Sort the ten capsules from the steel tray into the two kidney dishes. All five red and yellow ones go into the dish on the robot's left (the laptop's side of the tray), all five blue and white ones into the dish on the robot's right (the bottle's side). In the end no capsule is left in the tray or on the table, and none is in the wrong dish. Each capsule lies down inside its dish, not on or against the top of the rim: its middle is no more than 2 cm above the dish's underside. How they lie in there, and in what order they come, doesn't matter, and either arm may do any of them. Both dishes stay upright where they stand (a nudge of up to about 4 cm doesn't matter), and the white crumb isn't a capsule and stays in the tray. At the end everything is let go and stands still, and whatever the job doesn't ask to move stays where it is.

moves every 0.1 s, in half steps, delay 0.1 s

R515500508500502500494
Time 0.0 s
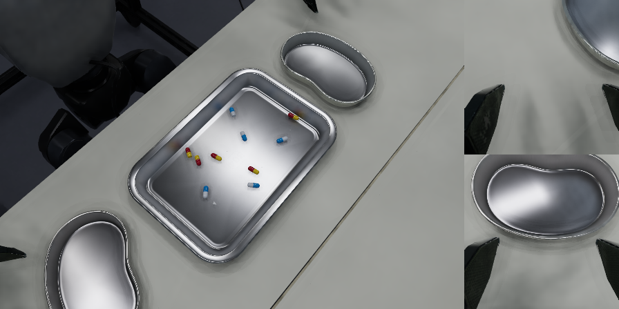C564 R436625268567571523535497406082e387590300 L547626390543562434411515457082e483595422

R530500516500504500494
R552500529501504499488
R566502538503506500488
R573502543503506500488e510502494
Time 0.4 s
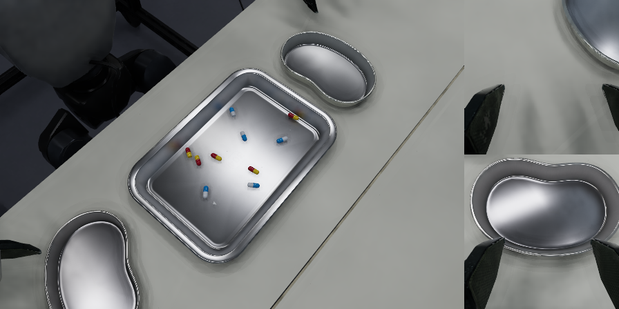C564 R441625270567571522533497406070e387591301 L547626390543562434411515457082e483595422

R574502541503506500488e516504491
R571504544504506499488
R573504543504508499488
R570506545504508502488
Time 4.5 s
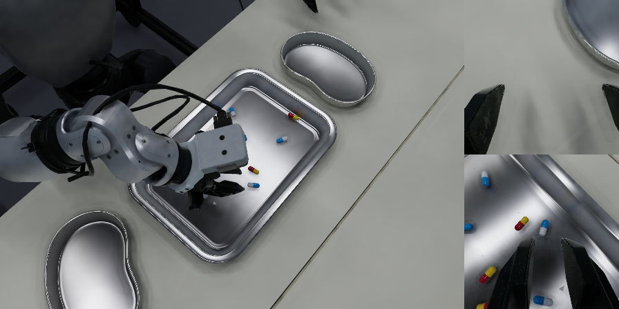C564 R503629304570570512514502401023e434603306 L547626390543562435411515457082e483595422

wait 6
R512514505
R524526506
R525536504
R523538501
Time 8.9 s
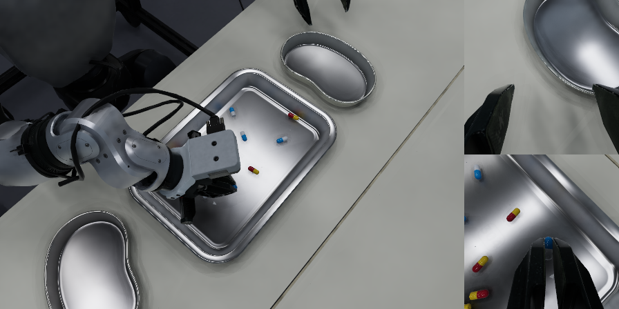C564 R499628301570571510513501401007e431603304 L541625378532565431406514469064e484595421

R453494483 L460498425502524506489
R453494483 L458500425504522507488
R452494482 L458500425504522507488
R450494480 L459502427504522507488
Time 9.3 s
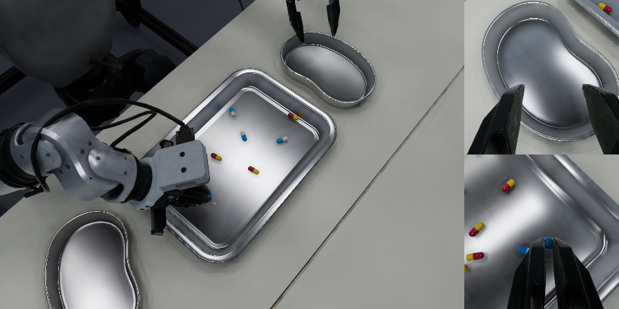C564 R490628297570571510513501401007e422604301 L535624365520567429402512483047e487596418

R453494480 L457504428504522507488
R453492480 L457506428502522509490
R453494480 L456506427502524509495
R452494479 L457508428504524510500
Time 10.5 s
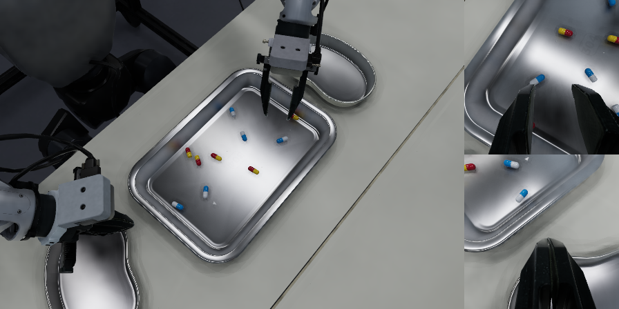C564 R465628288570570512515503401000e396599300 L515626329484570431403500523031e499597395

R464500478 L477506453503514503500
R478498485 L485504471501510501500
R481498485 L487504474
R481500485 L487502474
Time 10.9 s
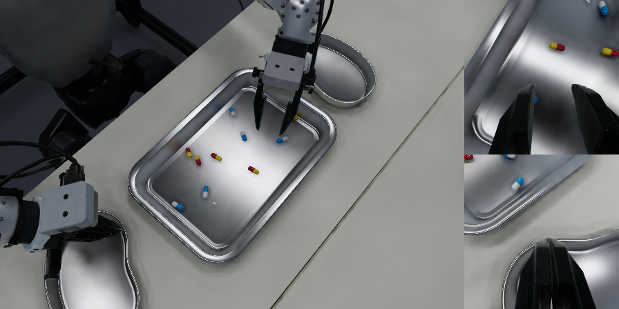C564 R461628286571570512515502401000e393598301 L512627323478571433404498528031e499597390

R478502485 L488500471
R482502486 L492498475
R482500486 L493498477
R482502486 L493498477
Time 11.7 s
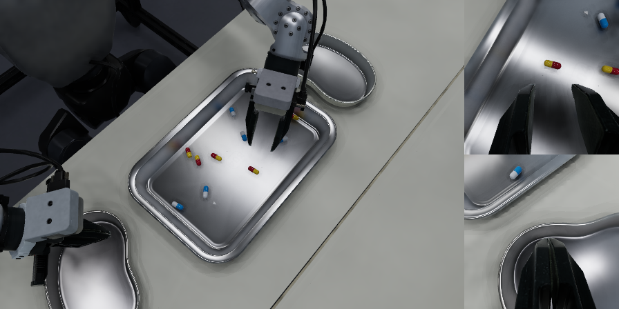C564 R457628285571569513515503401000e390597303 L509629318477571434404497529031e499598385

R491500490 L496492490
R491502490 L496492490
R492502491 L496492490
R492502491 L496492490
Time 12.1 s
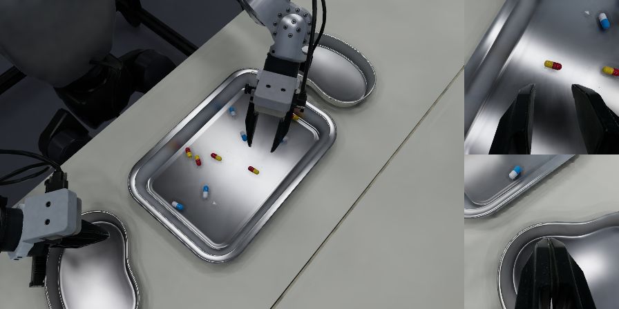C564 R457628284571569513515503401000e389597303 L509630318478572434404497529031e499599385

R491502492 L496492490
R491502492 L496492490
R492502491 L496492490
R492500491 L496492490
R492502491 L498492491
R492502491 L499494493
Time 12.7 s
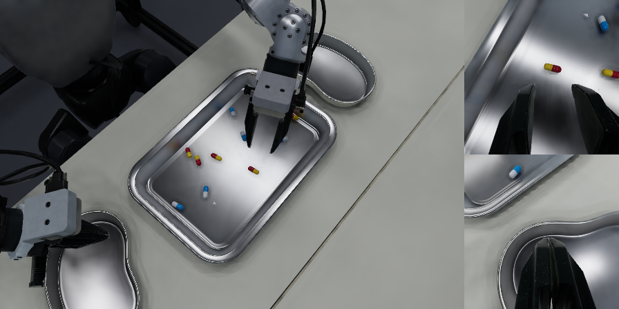C564 R457628284571569513515503401000e389597303 L509629317478571434404498529031e499598384

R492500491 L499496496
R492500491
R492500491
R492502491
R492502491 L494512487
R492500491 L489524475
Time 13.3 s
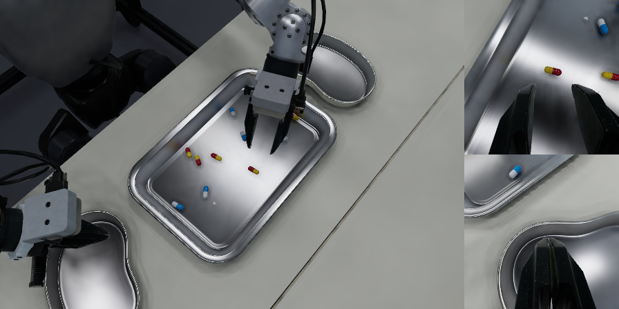C564 R457628284571569513515503401000e389597303 L508629316478571433405498530031e499599384

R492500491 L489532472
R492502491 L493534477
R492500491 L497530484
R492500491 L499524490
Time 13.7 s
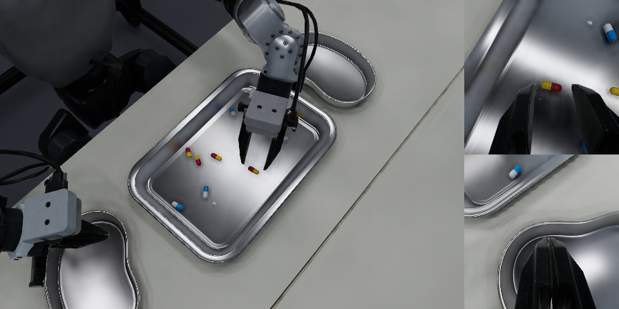C564 R457628284571569513515503401000e389597303 L506634312477571433405498530031e497600380

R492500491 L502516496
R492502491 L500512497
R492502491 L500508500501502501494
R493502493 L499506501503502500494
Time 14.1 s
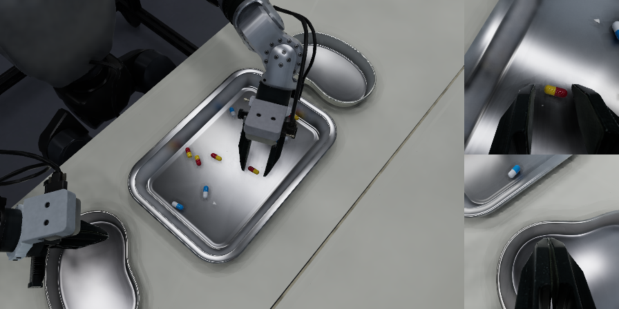C564 R457628284571569512515503401000e389597303 L507636311478571433405499530030e496601379

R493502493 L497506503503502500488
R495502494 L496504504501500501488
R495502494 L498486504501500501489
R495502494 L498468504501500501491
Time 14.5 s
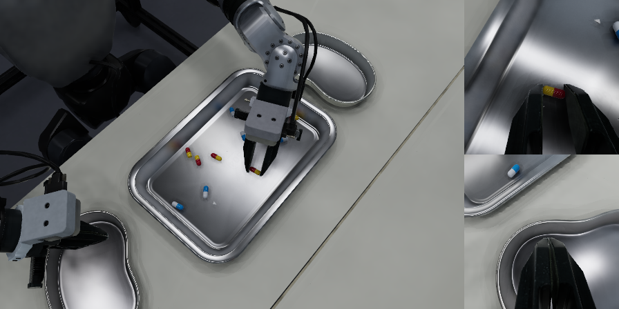C564 R457628284571569512514503401000e389597303 L507636310478571433405499531018e496600379

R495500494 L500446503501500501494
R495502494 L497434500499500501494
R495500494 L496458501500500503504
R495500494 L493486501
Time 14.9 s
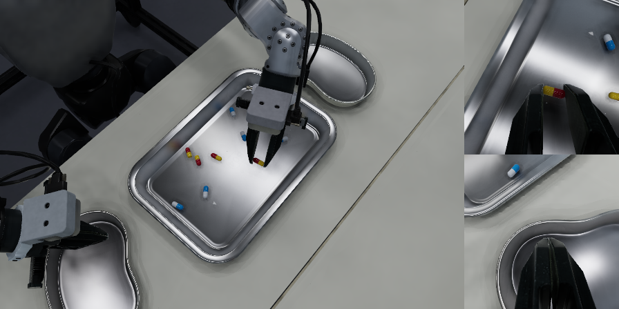C564 R457628284571569512514503401000e389597303 L507628311479572434405500530017e498598379

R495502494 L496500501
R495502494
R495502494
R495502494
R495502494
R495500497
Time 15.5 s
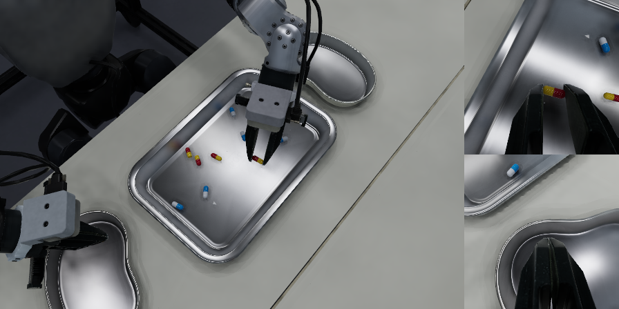C564 R456628284571569512514503401000e389597303 L507627311479572434405500530018e499597379

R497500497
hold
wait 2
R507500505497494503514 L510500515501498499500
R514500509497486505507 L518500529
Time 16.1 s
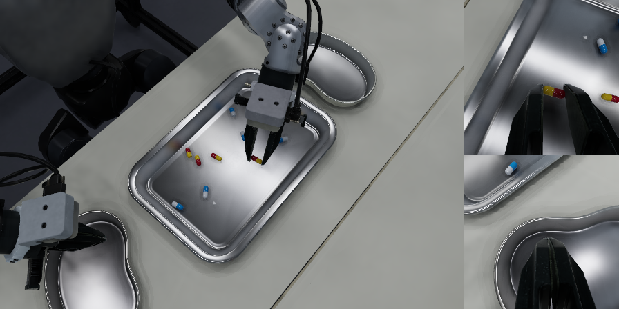C564 R456628283571570512514502401002e390596302 L507627311478572434405499530018e499597380

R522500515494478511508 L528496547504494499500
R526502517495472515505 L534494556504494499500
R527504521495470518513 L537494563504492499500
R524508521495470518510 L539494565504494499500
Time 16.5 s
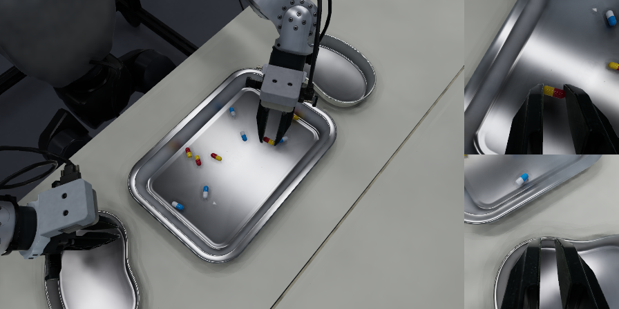C564 R461626286565573518528499404014e394594298 L513628320481574436403498526018e500597386

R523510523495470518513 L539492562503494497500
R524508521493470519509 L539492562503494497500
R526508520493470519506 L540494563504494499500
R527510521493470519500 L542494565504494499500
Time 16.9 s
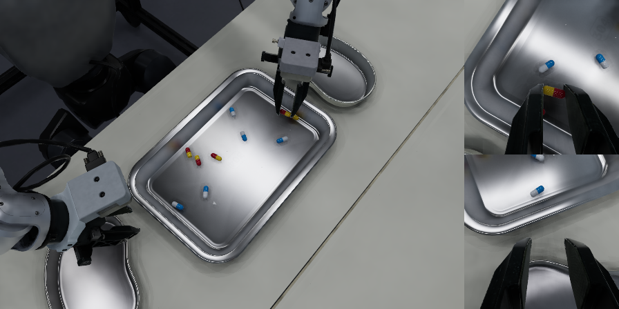C564 R467626289554580526546498411029e403590293 L520627332485577438402498522018e500594394

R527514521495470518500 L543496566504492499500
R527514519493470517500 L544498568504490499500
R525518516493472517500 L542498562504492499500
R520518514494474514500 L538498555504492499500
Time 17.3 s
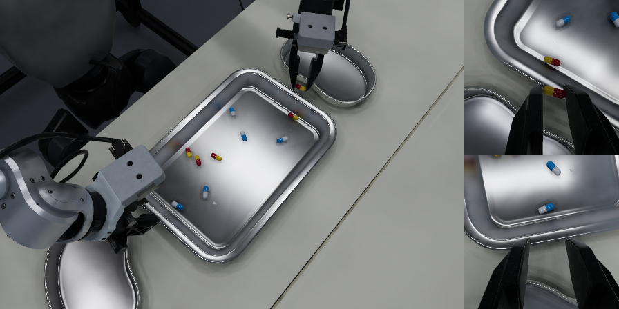C564 R472627293540586532562500422030e412588291 L527627344488579440402498518018e500592400

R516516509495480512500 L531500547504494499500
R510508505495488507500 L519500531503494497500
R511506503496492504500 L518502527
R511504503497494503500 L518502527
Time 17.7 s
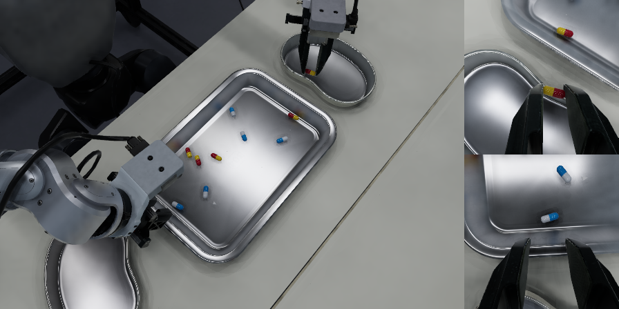C564 R474629295531589534570503429030e418588291 L531627351489580441401498515018e500590403

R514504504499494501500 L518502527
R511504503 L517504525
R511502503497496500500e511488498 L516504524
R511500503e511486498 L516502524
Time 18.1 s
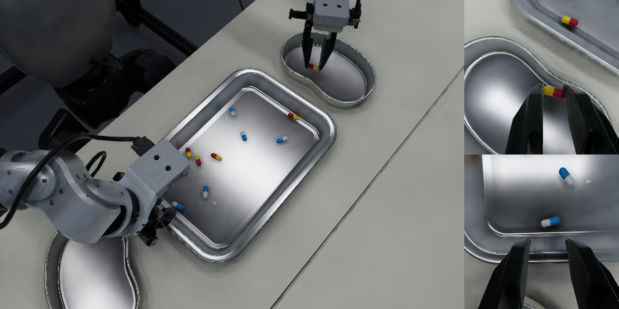C564 R475631295529590534572503431030e420588291 L533627354490579440401499515018e500590404

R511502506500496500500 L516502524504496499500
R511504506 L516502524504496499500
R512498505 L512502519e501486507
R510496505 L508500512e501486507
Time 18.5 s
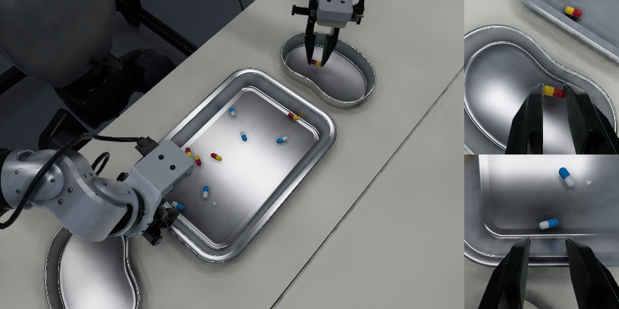C564 R476632295527590534573503432030e421587291 L534628356490580441401498515018e500589404

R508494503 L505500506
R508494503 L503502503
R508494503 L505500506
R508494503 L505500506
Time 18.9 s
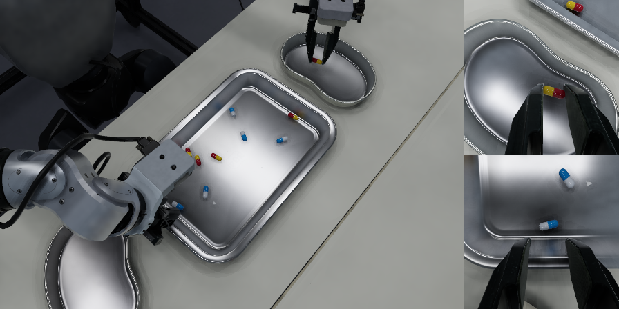C564 R476632296527590534573503432030e421587291 L534628357490580441401498515018e500588405

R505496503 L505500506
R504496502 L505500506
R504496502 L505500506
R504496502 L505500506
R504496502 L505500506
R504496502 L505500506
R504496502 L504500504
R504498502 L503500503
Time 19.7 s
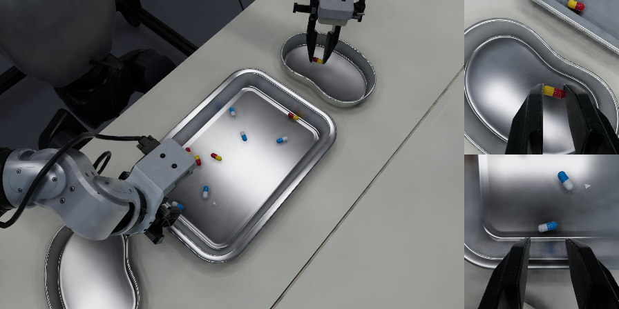C564 R477631296527590534573503432030e422587291 L535628357490580441401499515018e500588405

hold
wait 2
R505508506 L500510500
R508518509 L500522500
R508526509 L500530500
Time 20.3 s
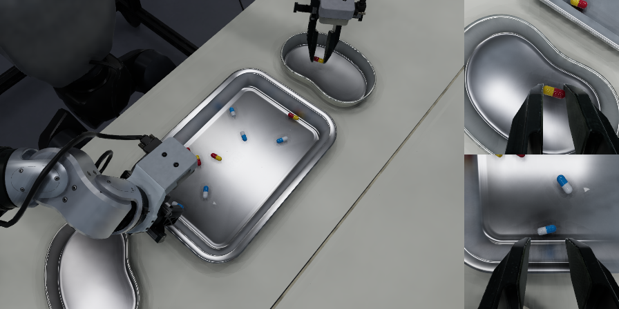C564 R478632296528590534574503433030e422587291 L535628358491581441401499513018e500588405

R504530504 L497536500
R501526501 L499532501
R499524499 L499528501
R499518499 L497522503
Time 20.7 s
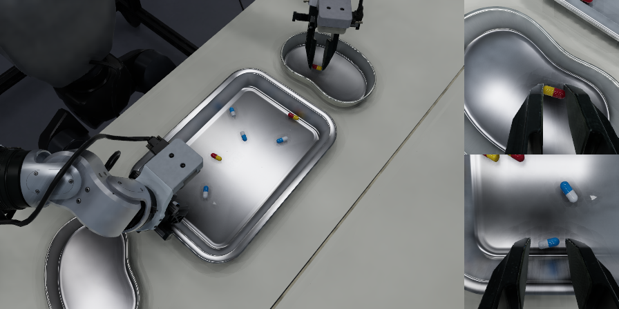C564 R479636298528589535574503432030e423589292 L535632357491580440401498513018e500590404

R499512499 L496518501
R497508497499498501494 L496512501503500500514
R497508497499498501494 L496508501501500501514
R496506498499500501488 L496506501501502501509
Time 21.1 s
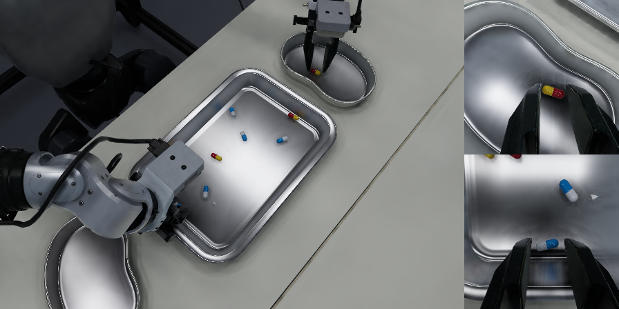C564 R479637298529589535574502433027e423590292 L535634357491580440401498513025e500591404

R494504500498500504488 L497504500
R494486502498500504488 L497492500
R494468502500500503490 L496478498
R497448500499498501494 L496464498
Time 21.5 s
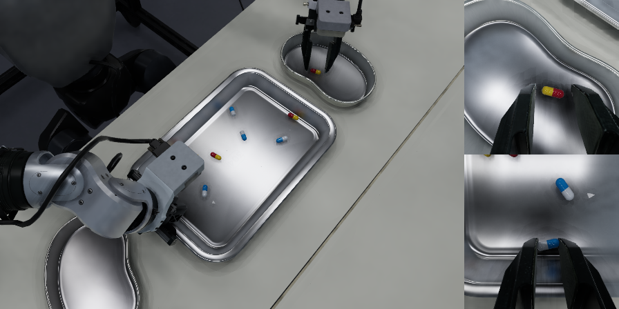C564 R479636298528590534574503432017e424589292 L535634358491580441401498513030e500590404

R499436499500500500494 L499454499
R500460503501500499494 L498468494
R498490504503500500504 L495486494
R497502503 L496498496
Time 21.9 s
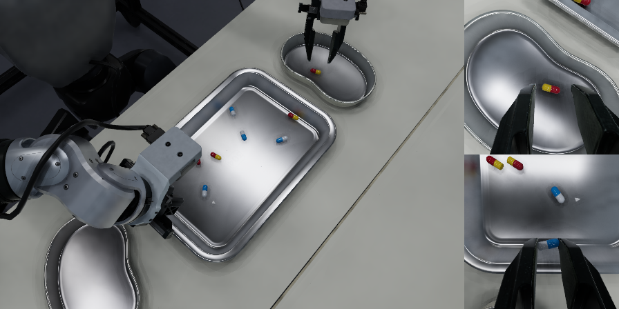C564 R479628297528590533574502433017e424585291 L536628358491581442401499513030e500588405

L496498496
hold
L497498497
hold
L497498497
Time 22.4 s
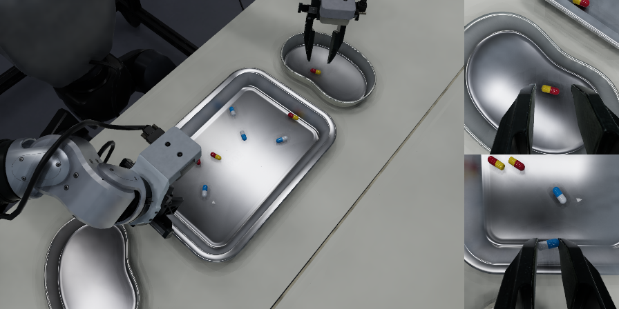C564 R479628298528590534574502433017e423585291 L535628358491581442401499513030e500588405

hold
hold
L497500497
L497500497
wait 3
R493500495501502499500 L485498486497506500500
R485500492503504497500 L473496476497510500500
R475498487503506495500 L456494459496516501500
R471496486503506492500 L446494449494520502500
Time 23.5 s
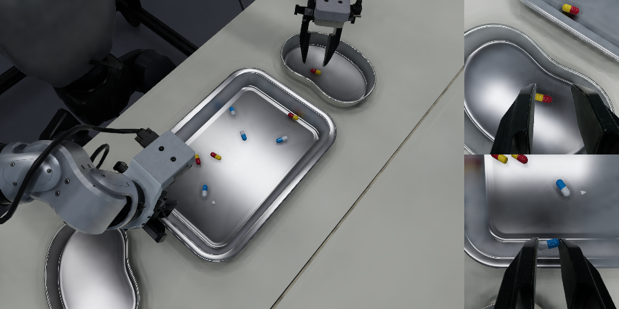C564 R476629296528589535573504431017e421585291 L532627355488580441402499518030e500588405

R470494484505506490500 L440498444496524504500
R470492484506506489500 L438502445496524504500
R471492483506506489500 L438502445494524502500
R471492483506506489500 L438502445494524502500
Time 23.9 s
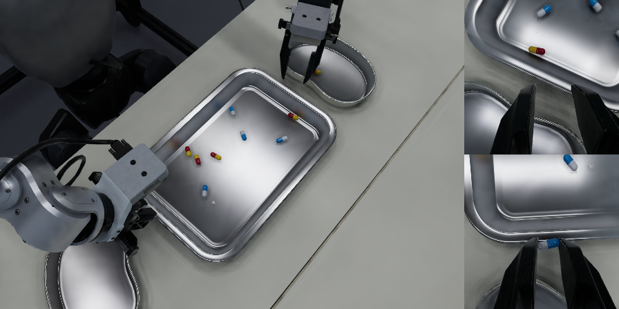C564 R469629293533587536569503428017e412586290 L522627346478577440405498531030e500590403

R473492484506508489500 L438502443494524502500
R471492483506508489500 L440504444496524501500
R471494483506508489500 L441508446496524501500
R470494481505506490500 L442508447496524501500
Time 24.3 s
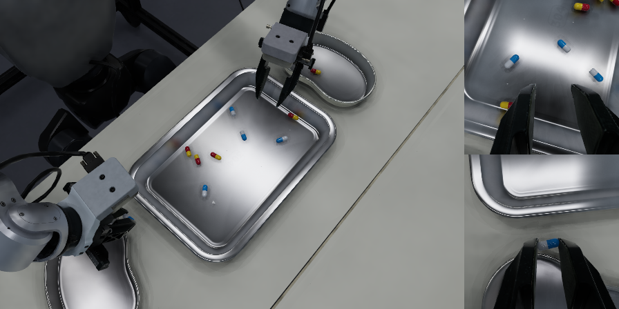C564 R463628290539584538566503425017e405585291 L511627336467574441411497545030e500593398

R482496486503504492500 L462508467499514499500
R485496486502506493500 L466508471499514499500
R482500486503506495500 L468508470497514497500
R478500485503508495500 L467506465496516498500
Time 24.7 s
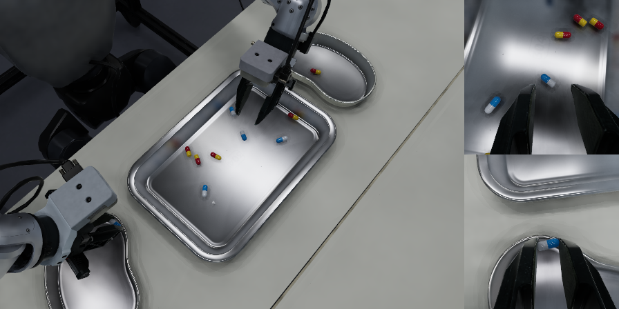C564 R459628288543581539564503423017e400584292 L503628329460572443416496554030e500595394

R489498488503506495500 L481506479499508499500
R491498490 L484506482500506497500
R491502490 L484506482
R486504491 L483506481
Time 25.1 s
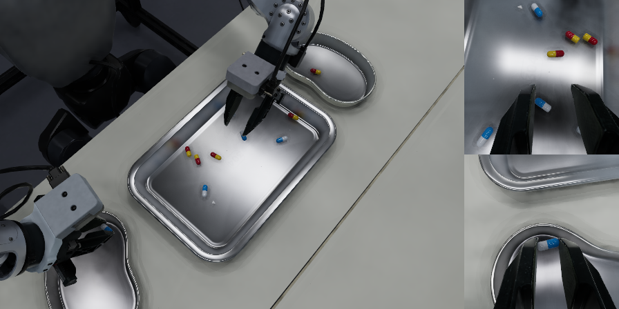C564 R457628287546579540563502422017e397584293 L499628325456571444419497559030e500596390

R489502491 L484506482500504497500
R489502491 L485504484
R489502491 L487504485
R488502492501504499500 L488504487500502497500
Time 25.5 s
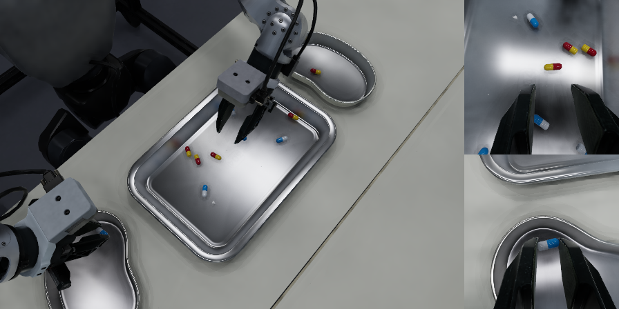C564 R455628286547579539562502422017e396583293 L496629323456571445420497560030e500597388

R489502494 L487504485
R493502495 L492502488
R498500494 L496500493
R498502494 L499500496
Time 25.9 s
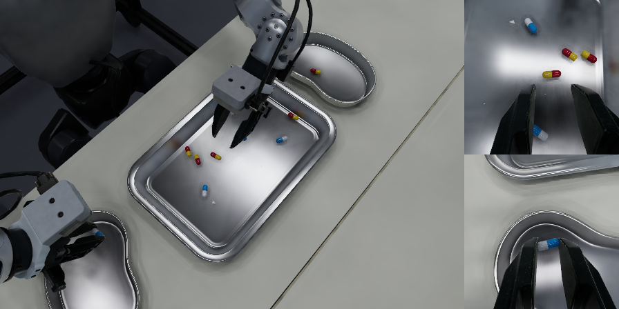C564 R454628286547579540562502422017e395583294 L495630321455571445420497561030e499598387

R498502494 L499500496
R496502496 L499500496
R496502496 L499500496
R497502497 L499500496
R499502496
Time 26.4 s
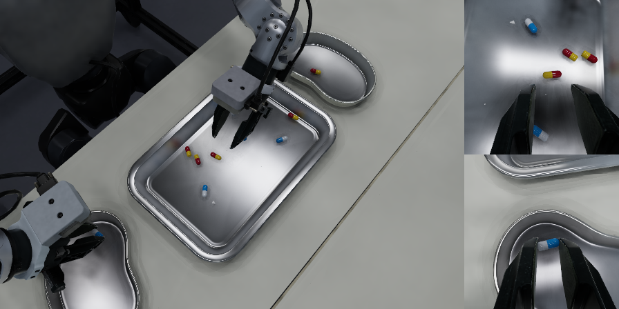C564 R454628286547579540562502422017e395583294 L495630321456571445421497561030e499598387

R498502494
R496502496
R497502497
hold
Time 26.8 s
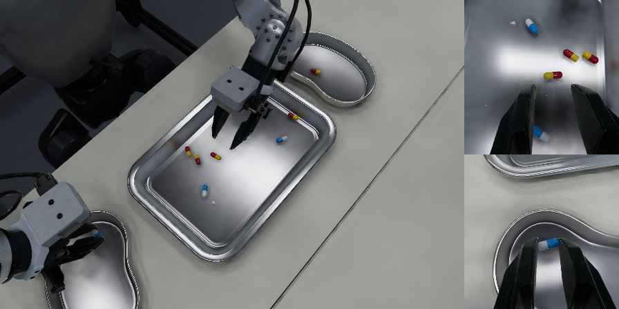C564 R454629285548579539562502421017e395583294 L495630321456571445421498561030e499598386

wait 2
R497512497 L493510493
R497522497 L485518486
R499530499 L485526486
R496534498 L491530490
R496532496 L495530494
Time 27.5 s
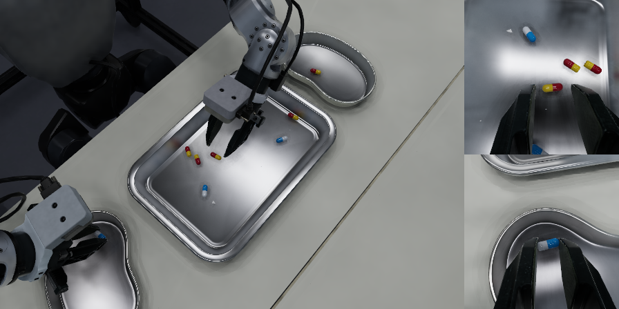C564 R454631286549578540561502421017e395585294 L492632318456571445421499561030e498599385

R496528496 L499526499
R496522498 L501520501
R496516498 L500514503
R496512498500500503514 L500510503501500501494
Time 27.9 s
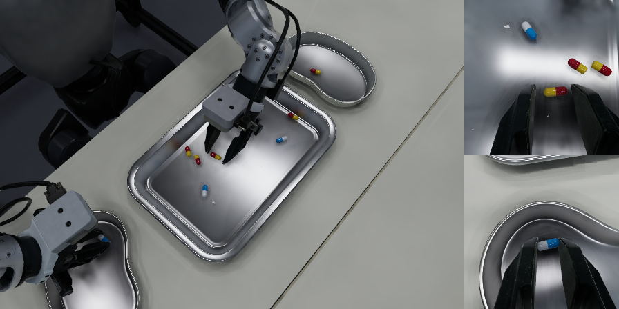C564 R454635285549578540561502421017e396587294 L492635317456571445421499561030e497600384

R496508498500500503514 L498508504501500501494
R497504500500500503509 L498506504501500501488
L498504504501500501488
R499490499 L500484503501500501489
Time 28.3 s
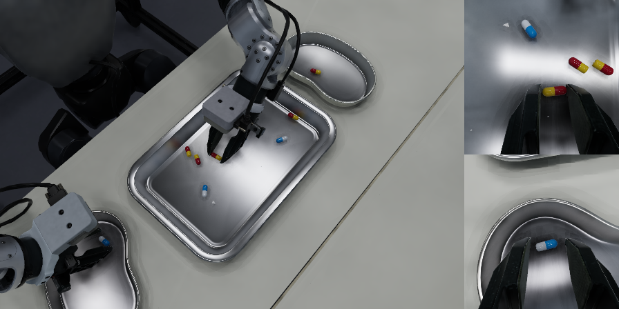C564 R454635285549578539561502421030e396587294 L492636317456571445421499561020e497600384

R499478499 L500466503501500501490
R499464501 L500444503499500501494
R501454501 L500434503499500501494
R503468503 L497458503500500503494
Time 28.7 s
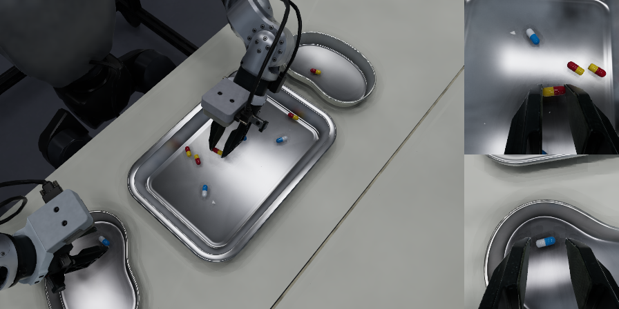C564 R453632285548579539561502421030e395585294 L492630317458572445421500561018e499599384

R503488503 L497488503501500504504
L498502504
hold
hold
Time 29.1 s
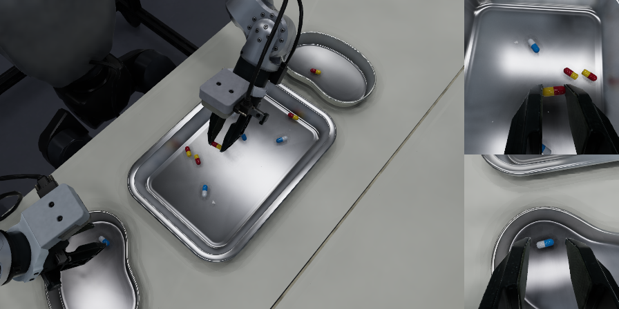C564 R454629285548579539561502421030e395583294 L492626317458572445421500561018e500597383

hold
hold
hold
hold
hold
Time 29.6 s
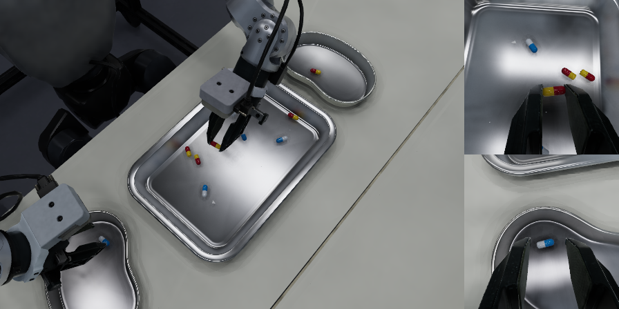C564 R454629285548579539561502421030e395583294 L492627318456571445421499561018e499597384

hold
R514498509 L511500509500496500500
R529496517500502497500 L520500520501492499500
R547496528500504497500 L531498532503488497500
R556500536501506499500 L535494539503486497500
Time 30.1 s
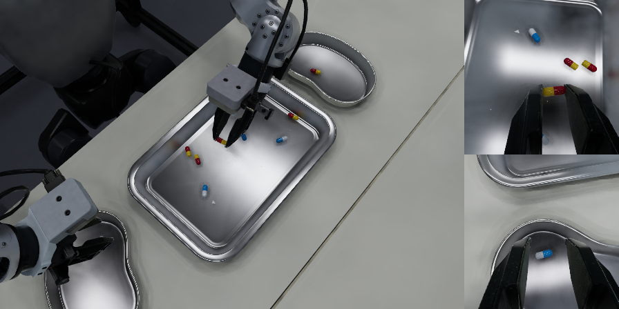C564 R457628287549578539561502421030e397584293 L495627320459572445419498558018e500597386

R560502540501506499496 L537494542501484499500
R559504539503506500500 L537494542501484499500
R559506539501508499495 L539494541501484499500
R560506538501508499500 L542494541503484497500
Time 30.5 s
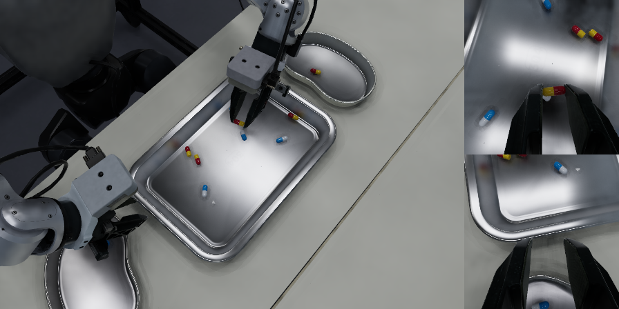C564 R469627294552576539558502419026e404588292 L502627328465574442413498550018e500596394

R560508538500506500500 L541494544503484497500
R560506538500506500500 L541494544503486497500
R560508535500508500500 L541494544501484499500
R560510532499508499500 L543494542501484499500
